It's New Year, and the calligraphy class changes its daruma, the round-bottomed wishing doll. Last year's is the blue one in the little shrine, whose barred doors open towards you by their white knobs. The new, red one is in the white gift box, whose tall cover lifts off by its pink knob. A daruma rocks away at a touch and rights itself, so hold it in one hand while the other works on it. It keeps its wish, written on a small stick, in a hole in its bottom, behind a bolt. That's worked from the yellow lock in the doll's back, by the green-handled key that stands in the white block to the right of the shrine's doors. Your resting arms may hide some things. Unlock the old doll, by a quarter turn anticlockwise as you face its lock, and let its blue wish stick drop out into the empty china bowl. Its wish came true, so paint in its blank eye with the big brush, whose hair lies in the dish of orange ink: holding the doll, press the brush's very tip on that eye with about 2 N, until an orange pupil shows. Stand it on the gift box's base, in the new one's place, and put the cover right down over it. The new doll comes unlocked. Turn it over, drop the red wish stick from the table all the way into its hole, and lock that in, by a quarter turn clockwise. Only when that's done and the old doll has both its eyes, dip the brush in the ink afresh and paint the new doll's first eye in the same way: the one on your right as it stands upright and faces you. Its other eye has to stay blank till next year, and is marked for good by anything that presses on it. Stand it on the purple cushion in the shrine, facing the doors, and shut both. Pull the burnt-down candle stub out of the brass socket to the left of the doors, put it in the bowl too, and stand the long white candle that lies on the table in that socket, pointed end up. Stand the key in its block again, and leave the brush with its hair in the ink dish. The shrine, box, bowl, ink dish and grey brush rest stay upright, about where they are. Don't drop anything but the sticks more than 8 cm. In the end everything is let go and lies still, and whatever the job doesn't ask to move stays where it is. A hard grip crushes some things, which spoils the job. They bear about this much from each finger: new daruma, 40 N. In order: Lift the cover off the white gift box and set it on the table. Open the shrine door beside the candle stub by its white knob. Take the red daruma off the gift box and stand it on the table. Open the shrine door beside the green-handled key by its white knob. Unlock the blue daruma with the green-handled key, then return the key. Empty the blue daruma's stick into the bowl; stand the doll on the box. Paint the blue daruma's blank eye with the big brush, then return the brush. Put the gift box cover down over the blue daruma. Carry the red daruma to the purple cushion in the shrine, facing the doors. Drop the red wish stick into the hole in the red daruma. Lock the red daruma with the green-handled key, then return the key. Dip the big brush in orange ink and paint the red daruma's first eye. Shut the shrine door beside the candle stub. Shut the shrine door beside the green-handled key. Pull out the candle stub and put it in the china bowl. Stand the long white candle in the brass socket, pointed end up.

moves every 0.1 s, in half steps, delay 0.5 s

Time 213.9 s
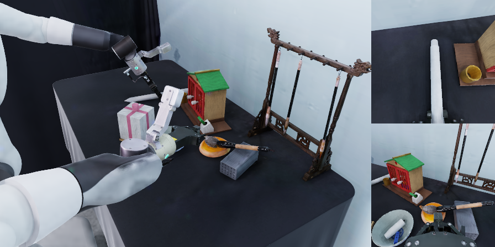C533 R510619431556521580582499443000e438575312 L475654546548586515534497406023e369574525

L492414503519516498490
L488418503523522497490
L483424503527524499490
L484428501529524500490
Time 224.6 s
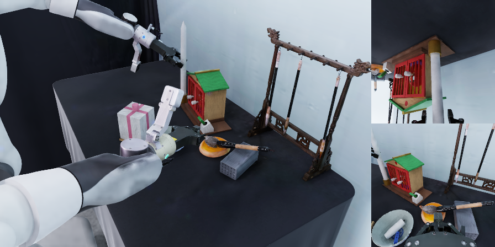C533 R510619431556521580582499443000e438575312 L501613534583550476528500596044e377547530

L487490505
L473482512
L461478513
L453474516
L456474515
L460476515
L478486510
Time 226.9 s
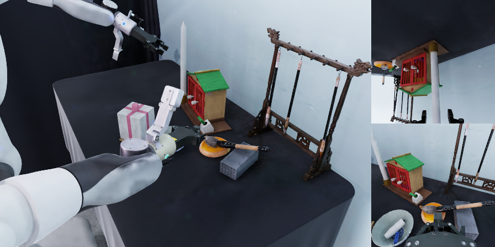C533 R510619431556521580582499443000e438575312 L482602540583550476528500596045e356540536

R500500500500500500516
R500500500500500500505
hold
hold
hold
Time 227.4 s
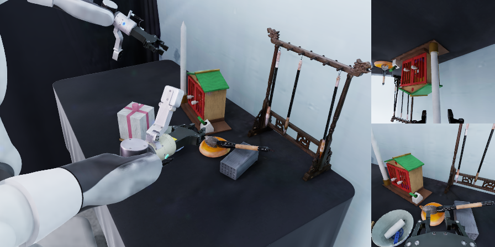C533 R510619431556521580582499443040e438575312 L482602540583550476528500596045e356540536

hold
hold
hold
hold
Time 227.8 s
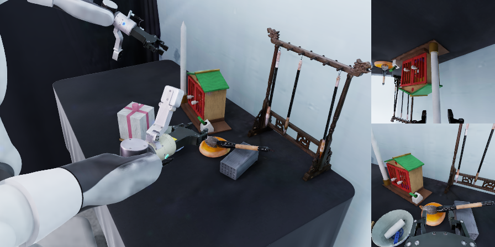C533 R510619431556521580582499443044e438575312 L482602540583550476528500596045e356540536

hold
hold
hold
hold
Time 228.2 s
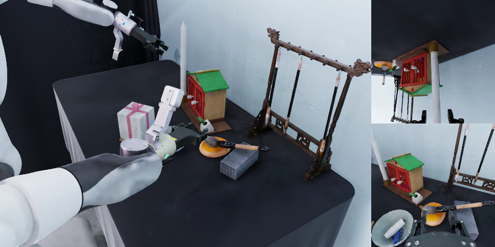C533 R510619431556521580582499443044e438575312 L482602540583550476528500596045e356540536

hold
hold
hold
hold
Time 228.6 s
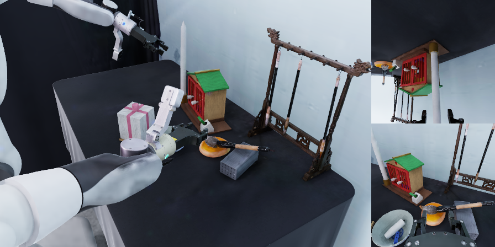C533 R510619431556521580582499443044e438575312 L482602540583550476528500596045e356540536

hold
hold
hold
hold
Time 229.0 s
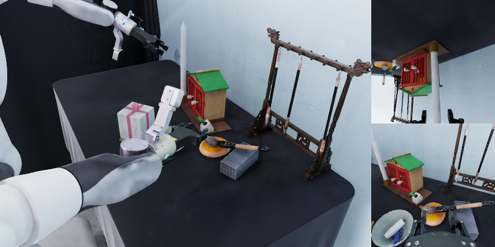C533 R510619431556521580582499443044e438575312 L482602540583550476528500596045e356540536

done
